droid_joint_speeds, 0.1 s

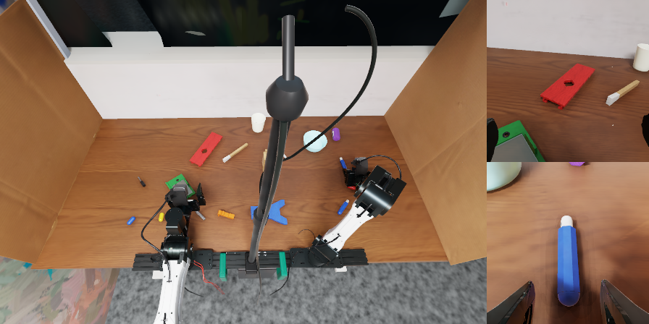R joints -44 115 50 22 -41 -31, 386 -479 34, 85 9 -52, 9 -100 -1, 42. L joints -3 0 1 -7 1 -8, 242 240 172, 99 -4 -10, -3 -99 13, 91. Camera -184 42 995, 55 -2 -84, -2 -100 1

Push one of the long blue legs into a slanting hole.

[0.00, -0.01, 0.00, -0.01, -0.01, -0.01, 0.54, 0.00, 0.00, 0.00, 0.00, 0.00, 0.00, 0.00]
